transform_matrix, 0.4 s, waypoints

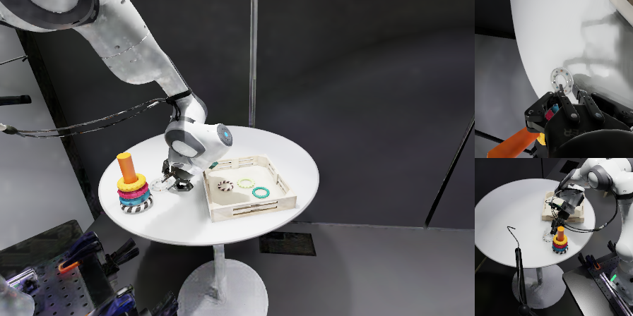R 485 203 30, -26 67 -69, 23 -66 -72, 30. Camera 183 -488 530, 60 64 -49, 72 -69 -1
matrix: 0.940 0.225 -0.256 0.485 0.341 -0.656 0.673 0.203 -0.016 -0.720 -0.694 0.030; gripper: 0.030

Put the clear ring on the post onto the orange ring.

matrix: 0.944 0.234 -0.234 0.487 0.331 -0.667 0.667 0.204 0.001 -0.707 -0.707 0.021
